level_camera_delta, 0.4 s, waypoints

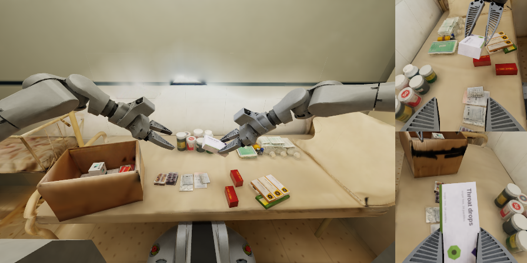R 110 360 557, -63 70 33, 17 -30 94, 53. L -117 311 533, 64 67 38, 24 29 -92, 76. Base. Camera 604, 0 45 89, 100 0 0

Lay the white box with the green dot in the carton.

R439487498509479503497 L554483498508526502501 B500500500
